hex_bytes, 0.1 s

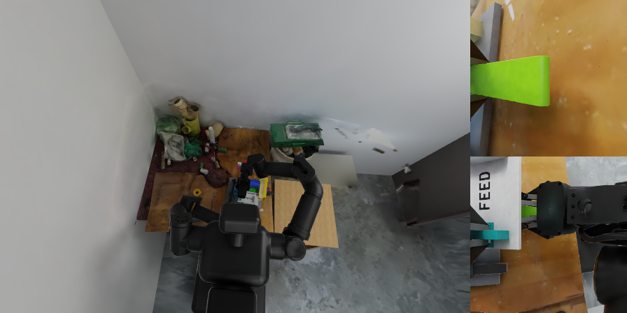R 63 1226 386, -7 95 -32, -98 -1 18, 9. L 99 1369 333, 17 71 68, -98 8 17, 26. Camera 1424, 2 88 47, 100 -2 0

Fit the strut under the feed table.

800800800800800800FFF7F38217F488880774BE8D
